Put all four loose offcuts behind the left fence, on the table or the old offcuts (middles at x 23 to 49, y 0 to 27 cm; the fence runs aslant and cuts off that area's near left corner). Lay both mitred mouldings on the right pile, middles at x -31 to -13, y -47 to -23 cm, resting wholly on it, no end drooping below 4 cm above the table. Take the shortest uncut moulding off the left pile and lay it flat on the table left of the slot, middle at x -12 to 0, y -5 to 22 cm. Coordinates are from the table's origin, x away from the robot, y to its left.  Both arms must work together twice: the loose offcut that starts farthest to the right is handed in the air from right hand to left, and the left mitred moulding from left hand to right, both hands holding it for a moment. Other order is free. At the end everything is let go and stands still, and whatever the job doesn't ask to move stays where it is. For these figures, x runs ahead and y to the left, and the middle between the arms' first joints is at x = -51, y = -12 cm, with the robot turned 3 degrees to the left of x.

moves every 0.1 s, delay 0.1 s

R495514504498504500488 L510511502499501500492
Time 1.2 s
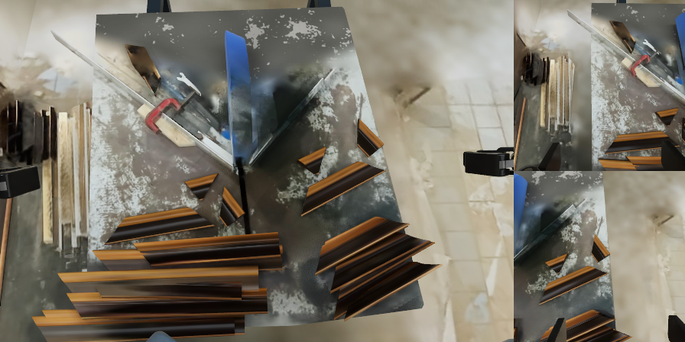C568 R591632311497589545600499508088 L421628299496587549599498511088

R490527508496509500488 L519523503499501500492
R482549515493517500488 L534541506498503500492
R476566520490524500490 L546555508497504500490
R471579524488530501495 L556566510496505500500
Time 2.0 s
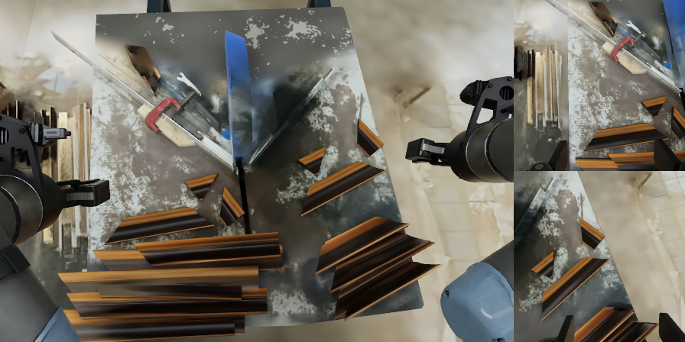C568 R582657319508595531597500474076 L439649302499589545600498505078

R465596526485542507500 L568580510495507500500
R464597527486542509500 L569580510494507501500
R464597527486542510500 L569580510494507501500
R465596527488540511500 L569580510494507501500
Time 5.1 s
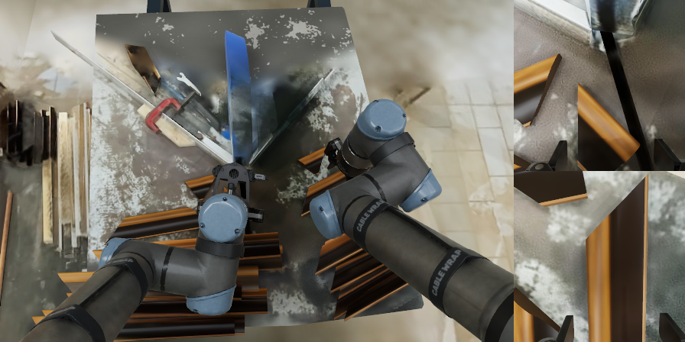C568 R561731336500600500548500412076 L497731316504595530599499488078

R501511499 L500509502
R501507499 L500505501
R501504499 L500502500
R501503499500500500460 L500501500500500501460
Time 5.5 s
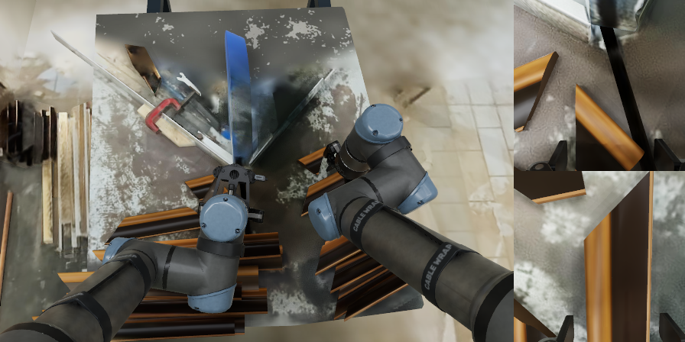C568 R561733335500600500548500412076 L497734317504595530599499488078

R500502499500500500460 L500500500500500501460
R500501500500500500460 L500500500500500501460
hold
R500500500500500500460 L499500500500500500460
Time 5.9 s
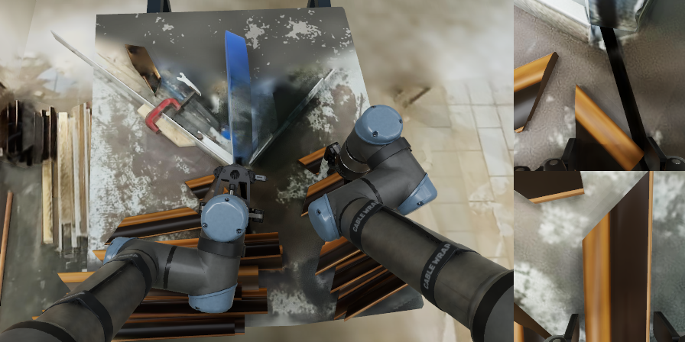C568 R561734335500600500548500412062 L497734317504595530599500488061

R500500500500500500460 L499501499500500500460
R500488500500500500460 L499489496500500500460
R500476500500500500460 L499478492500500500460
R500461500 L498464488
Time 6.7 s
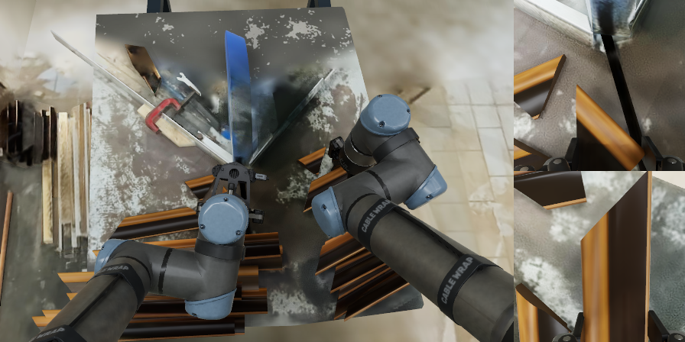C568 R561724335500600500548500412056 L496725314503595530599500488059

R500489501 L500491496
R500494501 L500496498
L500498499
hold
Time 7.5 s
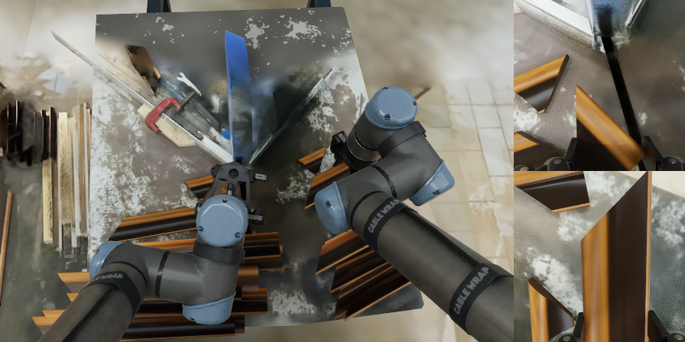C568 R561720336500600500548500412056 L496721312503595530599500488059

R500503499
R500502499
hold
hold
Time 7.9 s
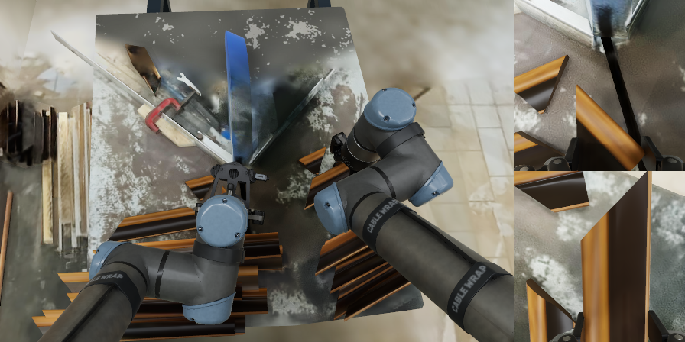C568 R561721335500600500548500412056 L496721313504595531599500488059

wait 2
R503493484 L485495511
R505487469 L471491522
R509479448500501500490 L453486539500499500490
R512473431 L440482553
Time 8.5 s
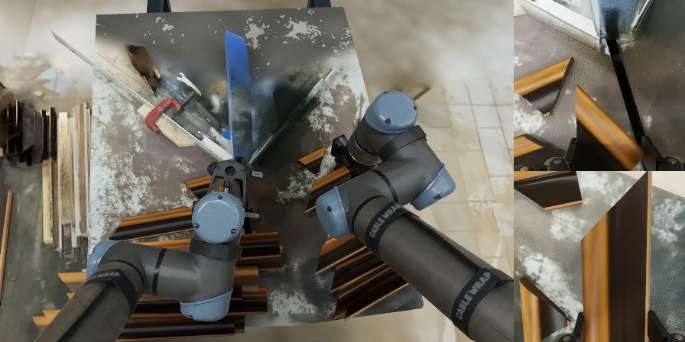C568 R561720332500600500548500412056 L493721315504595530599500488059

R515470420500502500490 L435481566500498500490
R516468412 L433481574
R516486417 L436483582500497500490
R515505423 L440485588
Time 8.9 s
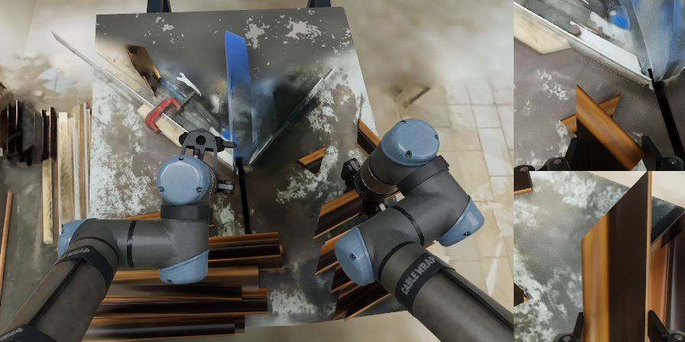C568 R564713314500600500546500411056 L479717329503595530599500489059

R511522444 L447488593
R507533462 L453490597500497500490
R504530479 L460493600
R502525489 L465495603500497500490
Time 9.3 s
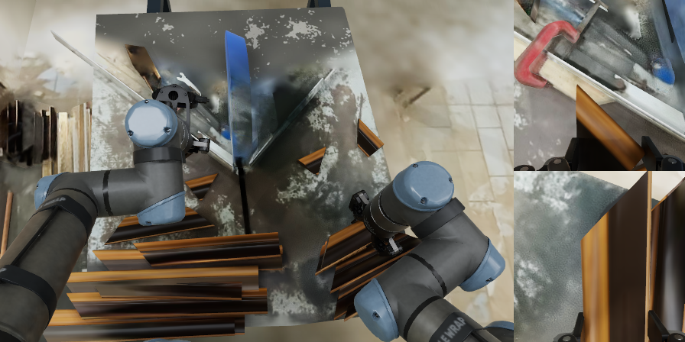C568 R567716299501600500546499411056 L466714351503595530600500492059

R501517495 L469496604
R500510498 L472497605500497500490
R500505499500501500514 L476499606
R500502500500501500512 L479500606500497500490
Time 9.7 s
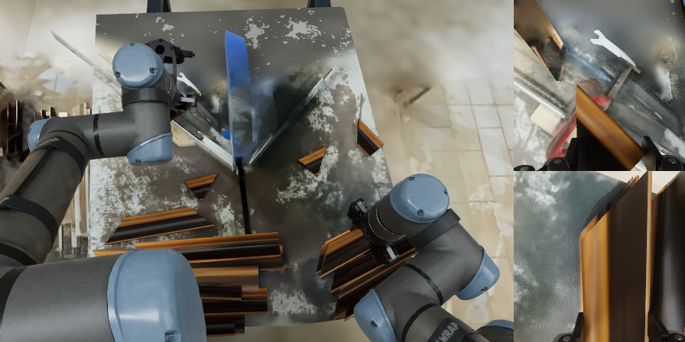C568 R568721297500600500546500411056 L459712377502595531600500494059

R500501500500501500512 L485502607
R500500500500500500512 L490504607500497500490
R500500500500500500512 L501507606
L511510605500497500490
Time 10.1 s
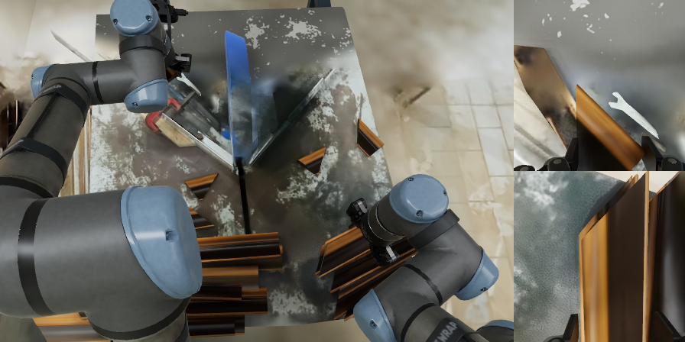C568 R568721297500600500545500411068 L454713403501595531600500496059

L523515601
L532520598
L533533588
L532544579500498500490
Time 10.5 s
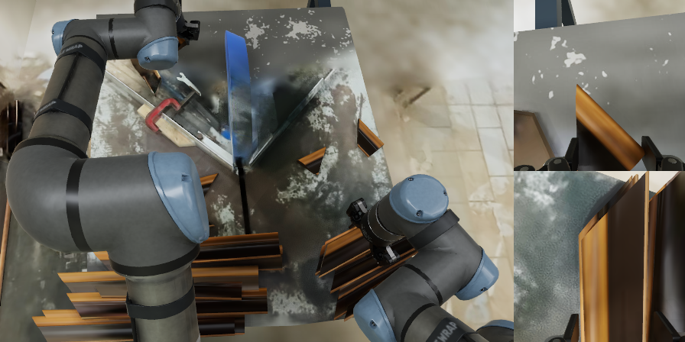C568 R568721297500600500545500411068 L460717431501595531600500498059

L524549560
L517550543
L510541527
L506531516
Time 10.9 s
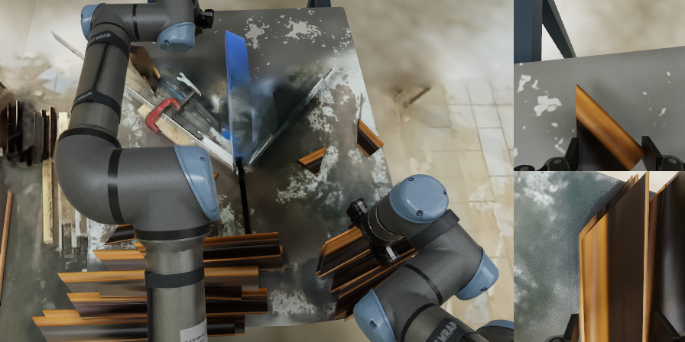C568 R568721297500600500545500411068 L465727444500595531600500500059

L503520509
L502511505
L501506502500500500515
L501502501500500500515
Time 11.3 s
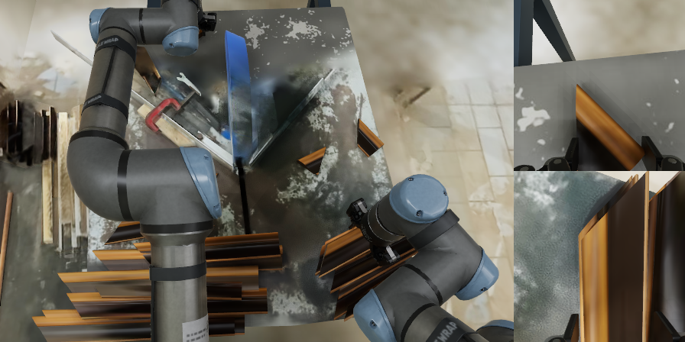C568 R568721297501600500546499411068 L466733447500595531600500500059

L501501500500500500515
L501500500500500500515
L501500500500500500513
hold
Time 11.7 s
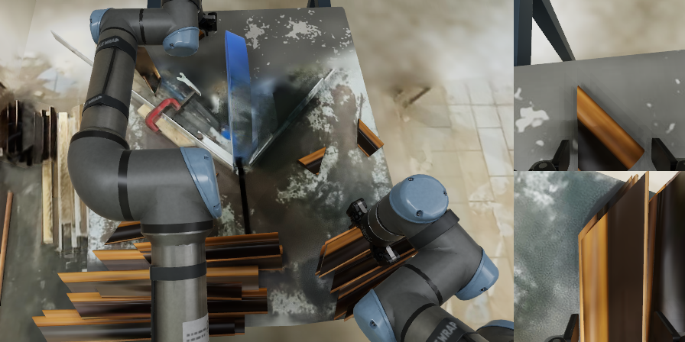C568 R568721297501600500546499411068 L466733447500595531600500500073

hold
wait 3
R500486501 L500485493
R501473501 L500471487
R508453506500502500520 L501461464498499500460
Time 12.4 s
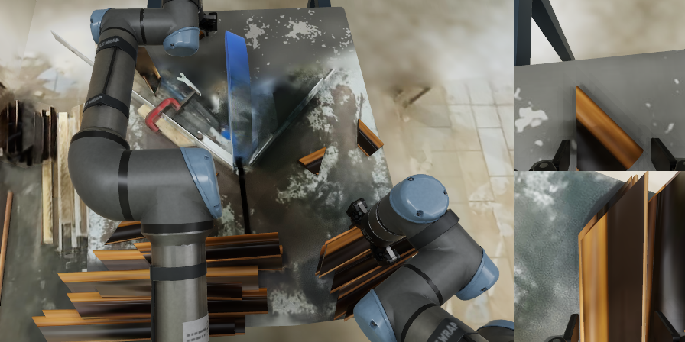C568 R568720297501600500546499411068 L466733446500595530600500500074

R515437511500504500520 L502452445498498500460
R527429518500506500520 L504461424496497500460
R537425524500508500520 L505471408495497500490
R541430526500507500511 L507480399494496500460
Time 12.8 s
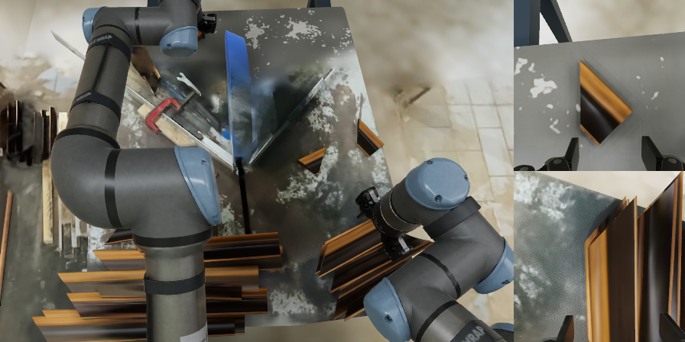C568 R572705300501600500542499409088 L467723433500596528600500502044

R542436526500507500500 L508486393494496500460
R532454519500505500500 L509489390494496500467
R522470513500503500500 L509490389493496500467
R512483507 L509491389493495500480
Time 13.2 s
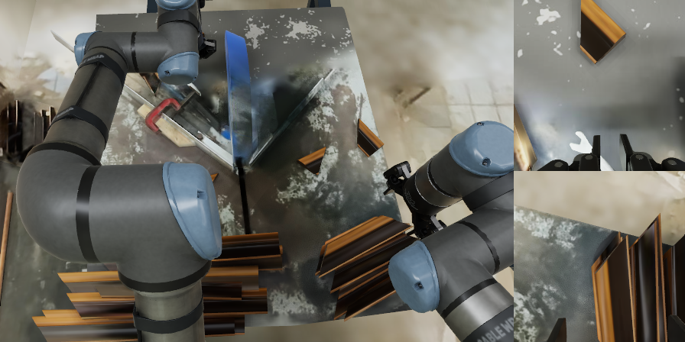C568 R580692305500600500538500407087 L468720411499597523600500504013

R506492504 L509492389493495499495
R503497502 L510492389493495499500
R502499501 L510493390493495499500
L511493390493495499500
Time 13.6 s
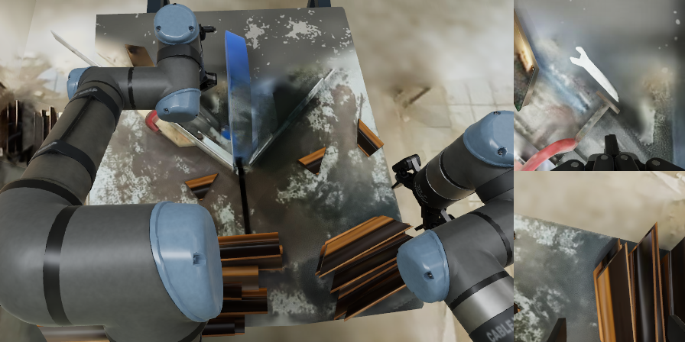C568 R582689307500600500537500407087 L470718384499599517600500509000

L512493390492495499500
L515493390492495499500
L519493391492495499500
L524493392493496499500
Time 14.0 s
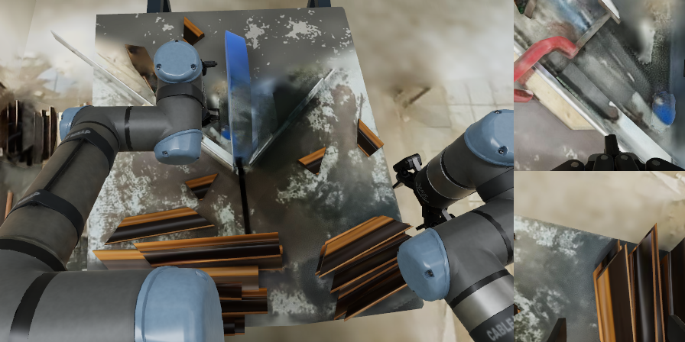C568 R582689307501600500537499407087 L474716355499600510599500513000

L528493393493496499500
L534494396494496499500
L539494398494496499500
L540495410494496499500
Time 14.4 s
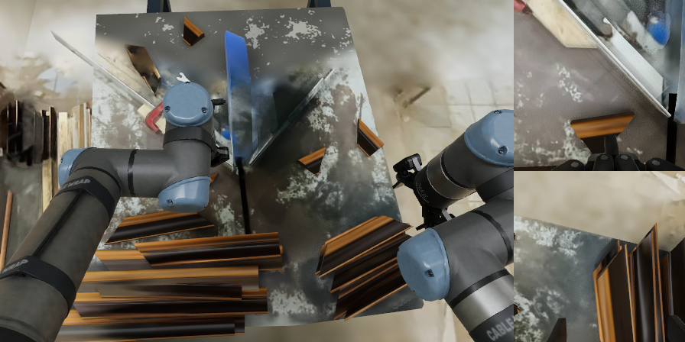C568 R582689307501600500537499407087 L480715333499600505599500516000

L540495420495497499500
L529497444496498499500
L520498463
L511499479
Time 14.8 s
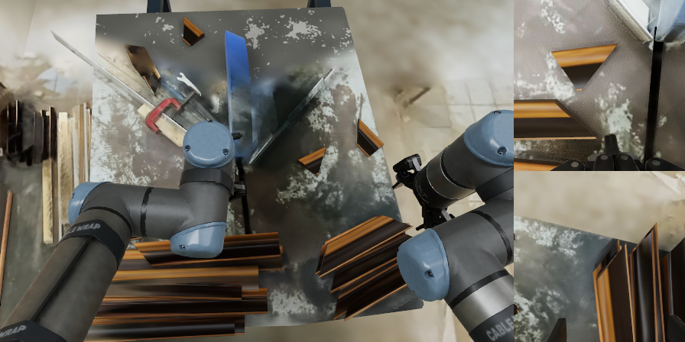C568 R582689307501600500537499407087 L489714312500600500598500519000

L505499489
L502499495
L501499497
hold
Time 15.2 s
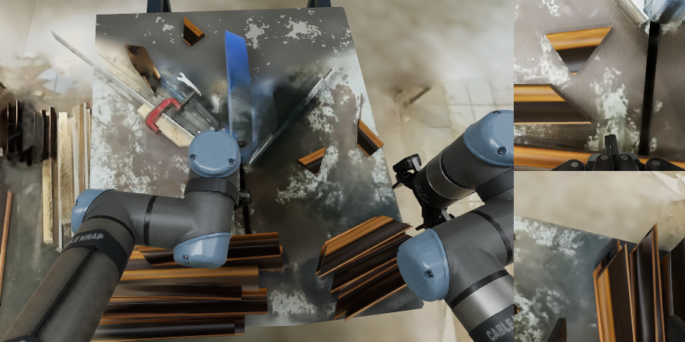C568 R582689307501600500537499407087 L490714310500600500598500519000

hold
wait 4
L499518500
L498535500
L498550500
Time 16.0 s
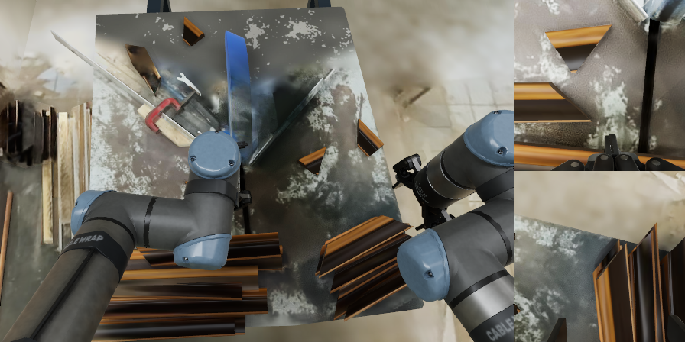C568 R582689307501600500537499407087 L491715309500600500598500519000

L498558500
L499552500
L499542499
L499531499
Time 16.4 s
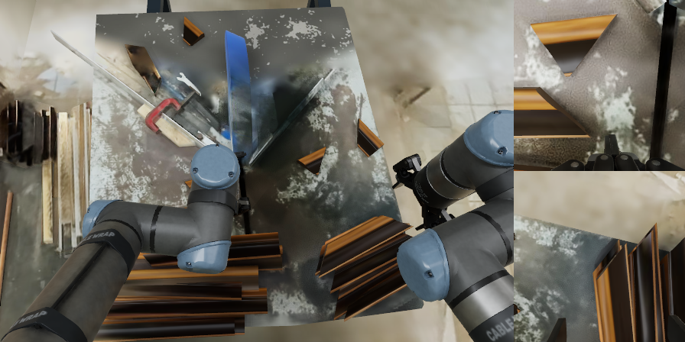C568 R582689307501600500537499407087 L490727309500600500598500519000

L499523499
L499515500
L499509500
L492505499
